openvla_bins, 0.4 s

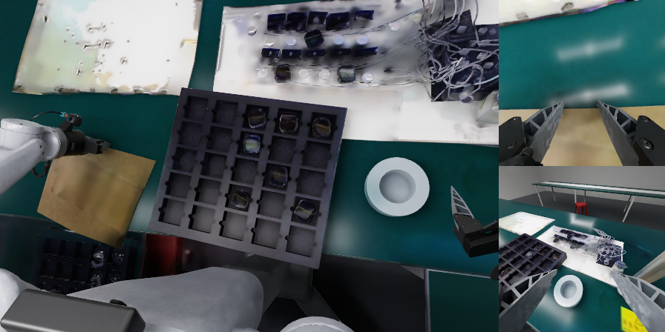R 333 25 497, -7 -66 74, 93 -30 -18, 82. L -426 -62 1009, 28 -7 96, 93 27 -26, 52. Camera 879, -22 -16 -96

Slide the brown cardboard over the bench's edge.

128 128 128 128 128 128 253 124 138 116 128 128 128 160
